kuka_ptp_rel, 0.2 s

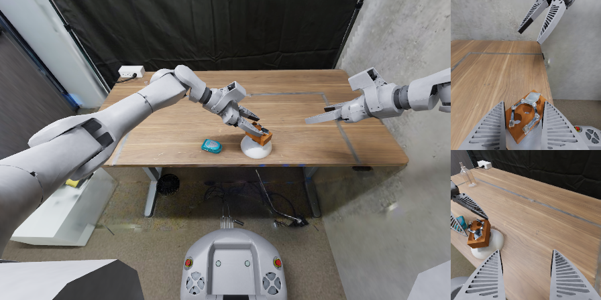R joints -55 -64 12 -116 45 -61 32, 558 -311 191, 56 38 -74, 57 -82 0, 97. L joints 3 28 55 -74 -19 21 -59, 567 -96 125, 3 -78 -62, -100 -3 0, 75. Base. Head 0 53. Camera 53 25 658, 60 1 -80, 0 -100 -1

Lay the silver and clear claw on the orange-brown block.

R: GRIP(99.5)
L: PTP_REL {A1 -0.13, A2 1.33, A3 -0.42, A4 -2.08, A5 -0.60, A6 1.21, A7 -0.45}
L: GRIP(76.7)
